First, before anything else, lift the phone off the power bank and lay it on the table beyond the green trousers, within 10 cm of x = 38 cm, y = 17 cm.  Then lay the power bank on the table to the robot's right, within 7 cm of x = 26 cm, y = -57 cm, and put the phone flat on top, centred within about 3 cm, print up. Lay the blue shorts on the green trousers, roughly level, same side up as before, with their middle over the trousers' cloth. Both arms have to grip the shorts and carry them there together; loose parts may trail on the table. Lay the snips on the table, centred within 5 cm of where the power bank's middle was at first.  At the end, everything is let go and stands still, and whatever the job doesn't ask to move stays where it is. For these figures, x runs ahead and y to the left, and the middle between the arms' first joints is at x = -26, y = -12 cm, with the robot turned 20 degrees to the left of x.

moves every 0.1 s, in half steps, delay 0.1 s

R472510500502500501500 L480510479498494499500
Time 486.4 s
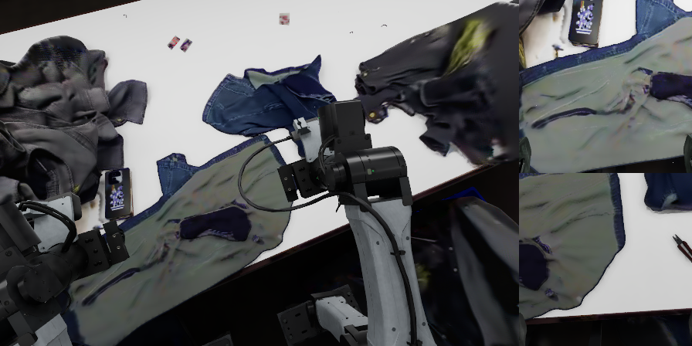C564 R527635318485589542594499535098 L425632281481588544593503536098

R444522499506500502500 L463520457499488497500
R423530499507500503500 L449528439497484497500
R443514503511504504500 L467514454501490498500
R447506509515508506500 L471508460504494500500
R440508510517510507500 L467512459504494500500
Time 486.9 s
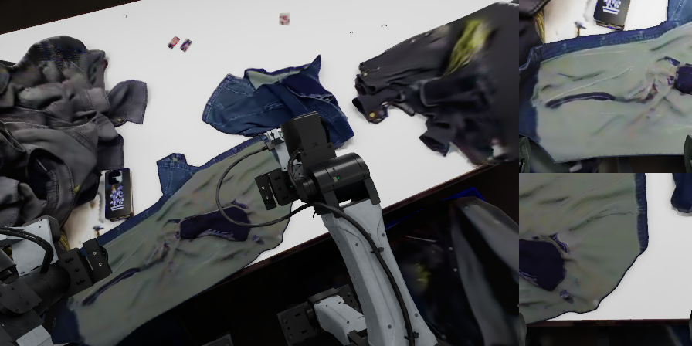C564 R515642317483590541592500539098 L416637272478590537589502546098

R424516506515508506500 L457520446503490499500
R443510507513508505500 L469514460503494499500
R445508513515510506500 L469512464504496500500
R440514515515510506500 L464514460504494500500
R422522512515508506500 L456520448503490499500
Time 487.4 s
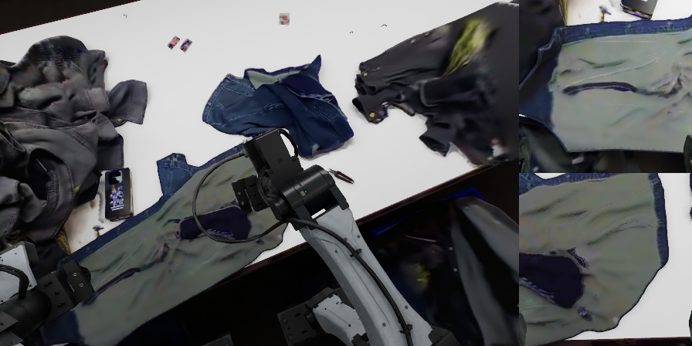C564 R503646317481587546592499539098 L408642261476591534584501555098

R441516513510508506500 L467514463503494499500
R441518517512510507500 L467516465503496499500
R435518517513510505500 L459522462503494497500
R420524511513508505500 L451530450501490496500
R437520512511506504500 L460524465501494496500
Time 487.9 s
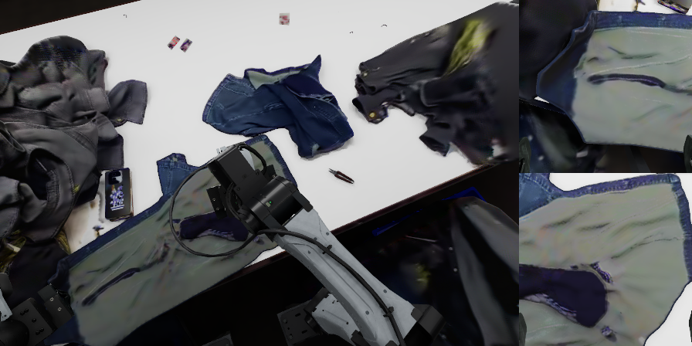C564 R489651316480584550592499539098 L399646250473591530577501564098

R440520515511508504500 L481512488
R436518515513510505500 L495502507504506500500
R418524512515508506500 L503498510504506500500
R435518511512506507500 L503500510504504500500
R439516512512508507500 L503500508505504498500
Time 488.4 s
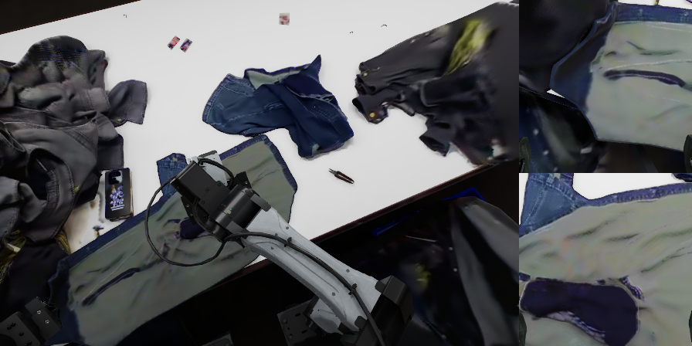C564 R475657316479582553592498539098 L395648246473592528575502566098

R436516513514508508500 L503500508505502498500
R418522510515506506500 L503500508
R434516510511506504500 L504500506
R432510514512506507500
R427500516515506510500
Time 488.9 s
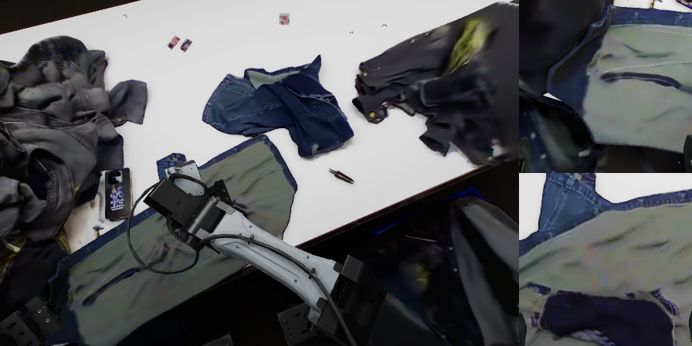C564 R463665316479580556592497539098 L395648247474591531576500565098

R412502516519506512500
R428500512515504510500
R428504512513506510500
R426502513515506510500
R409504513517506511500
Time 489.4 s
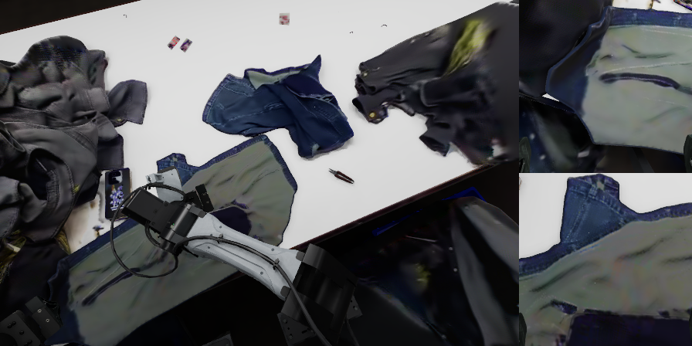C564 R450670316477577560592497538098 L395648247474591531576500565098

R430504509514504508500
R432506509512506507500
R428504512513506510500
R411508512515506510500
R431510507512504507500
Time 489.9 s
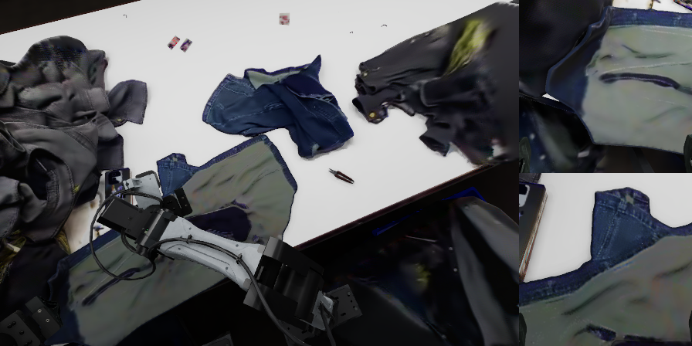C564 R436674317475573564592498538098 L395648247474591531576500565098

R431512505512504507500
R428510508514506508500
R412512510516506509500
R431510507512504507500
R436516504511504504500
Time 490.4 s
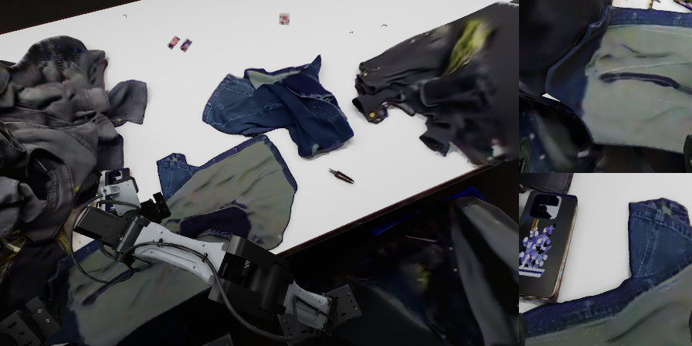C564 R421679317473569568592498538098 L395648247474591531576500565098

R433514506513504505500
R420514507514504508500
R437518501511504504500
R449518499510504502500
R455512504510506502500
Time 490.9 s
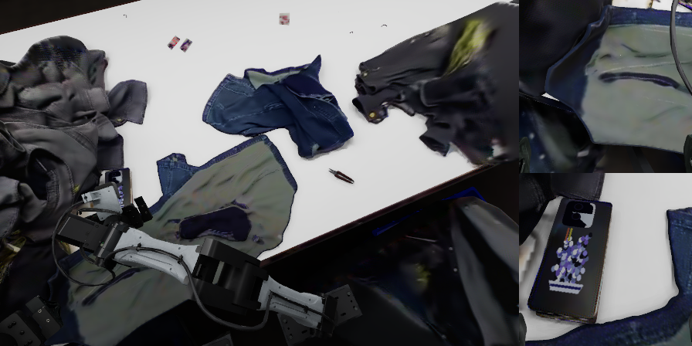C564 R408684317471565570592499539098 L395648247474591531576500565098

R459508505510506502500
R467512502508504501500
R477516497505504498500
R481514499506504496500
R483510500505504498500
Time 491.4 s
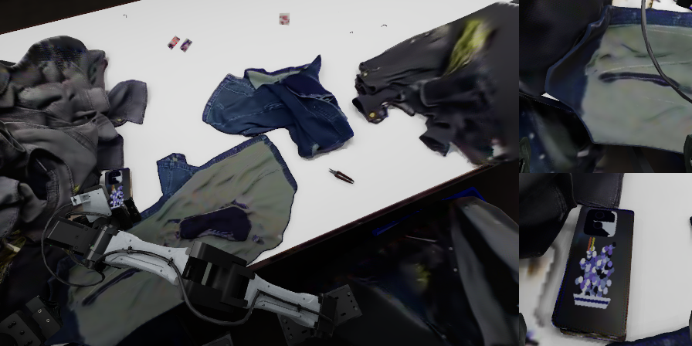C564 R400686318470562573592500538098 L395648247474591531576500565098

R486512499506504496500
R488514497504504495500
R486514497506504496500
R493514497504504495500
R497512497504504495500
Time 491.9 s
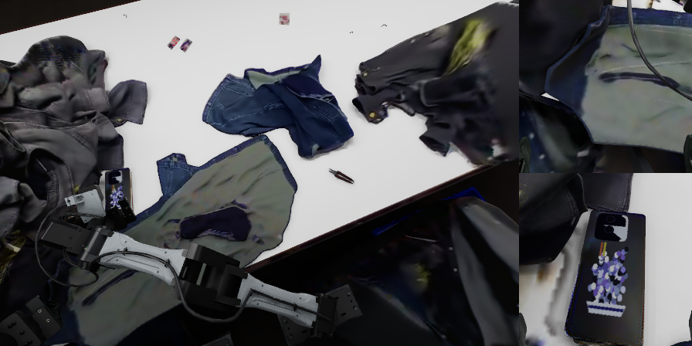C564 R396687318469560574592500538098 L395648247474591531576500565098

R501508498
R503506499
R503506499
R501506498
R501506498
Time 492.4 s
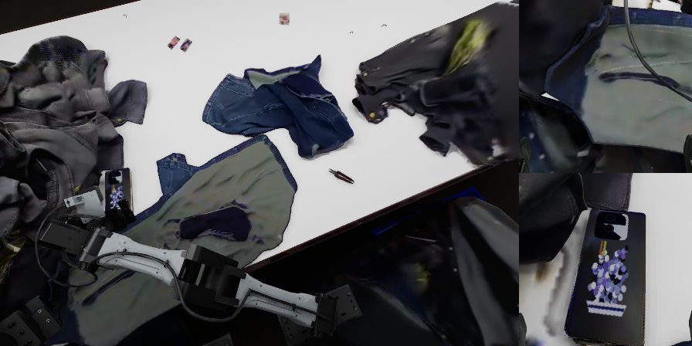C564 R396688318471560574593499537098 L395648247474591531576500565098

R501504498
hold
hold
hold
hold
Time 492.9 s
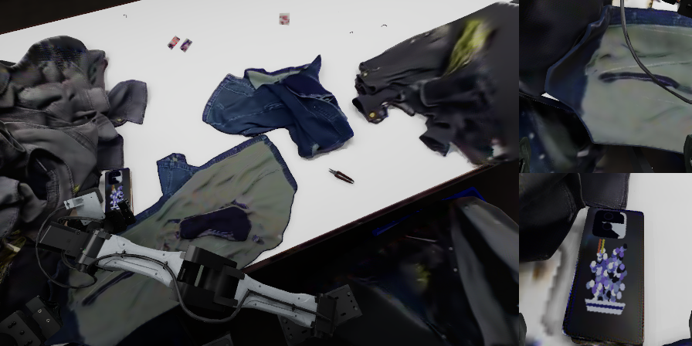C564 R396688317472560575593497537098 L395648247474591531576500565098

hold
R493526512
R489548522
R490556526
R490556524
R490540524
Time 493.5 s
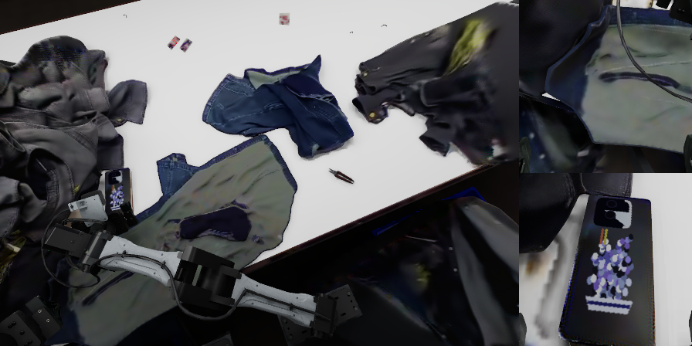C564 R395696318473560575593496536098 L395648247474592531576500565098

R489526522500498506500
R489518517500496506500
R488518513500496506500
R492522510499496504500
R495532507
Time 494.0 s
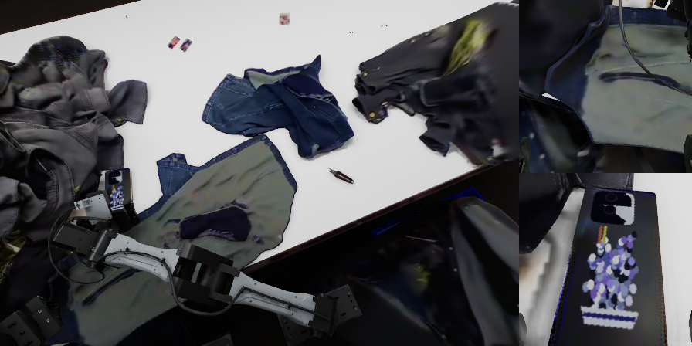C564 R394699321472559576593498536098 L395648247474592531576500565098

R500540506
R500540506
R501536507
R500530506
R500522504
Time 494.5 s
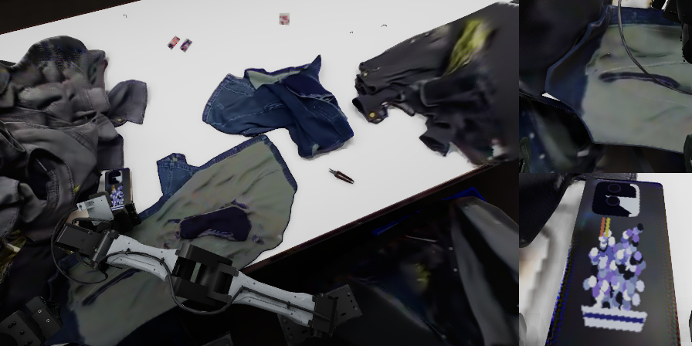C564 R393703321472559576593498535098 L395648247474592531576500565098

R500520504
R500518504
R500518504
R501518503
R503516503
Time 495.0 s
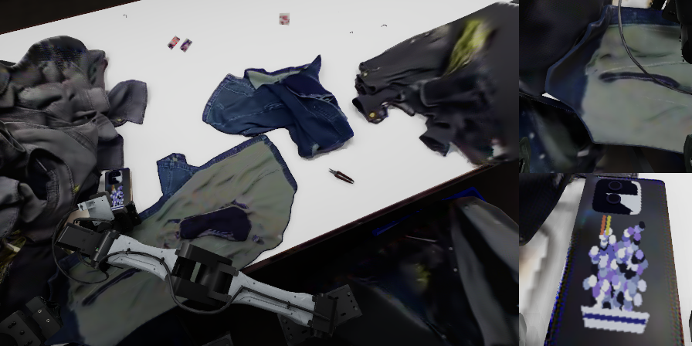C564 R393704321472559576593498536098 L395648247474592531576500565098

R501510503
hold
R496496499
R498496499
R498496499
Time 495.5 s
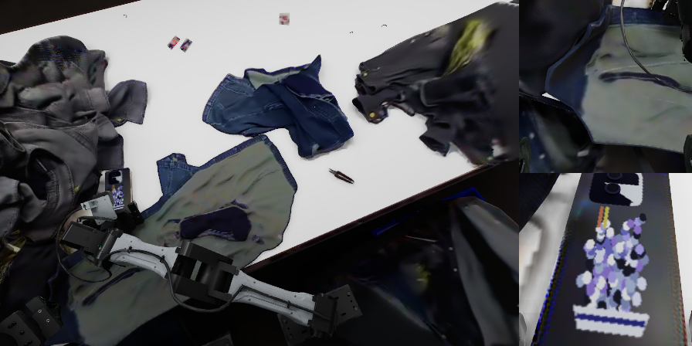C564 R394706322471560575593498537098 L395648247474592531576500565098

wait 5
R500498500500500500460
R500498500500500500460
R498498499500500500460
R500498500500500500460
R500498500500500500460
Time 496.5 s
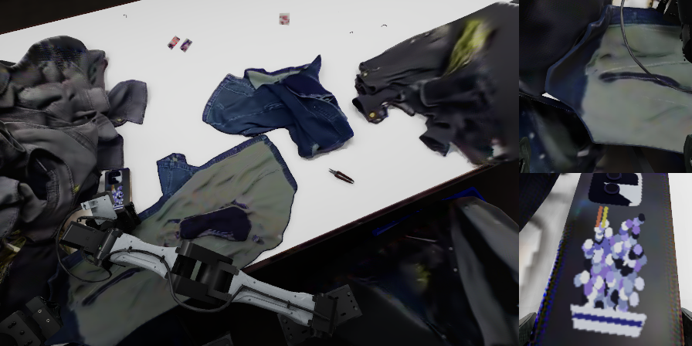C564 R394706322472560575593498537081 L395648247474592531576500565098

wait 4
R506496500
R515496500
R522496500
R529496499
R529490503500500500490
R527482507
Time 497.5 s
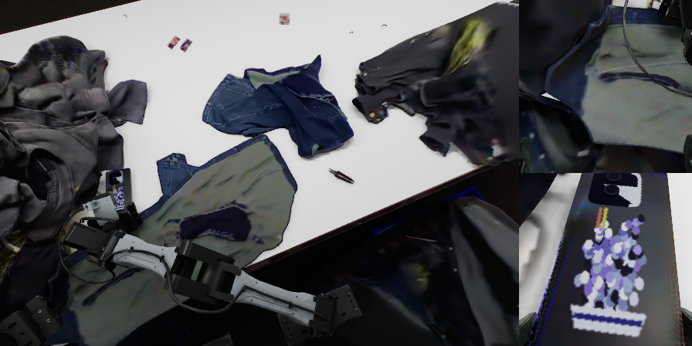C564 R395706322470559575593499538081 L395648247474592531576500565098

R521470513499504502490
R519458518500504504490
R516422524502506512490
R515384527504506517490
R522354543507510525490
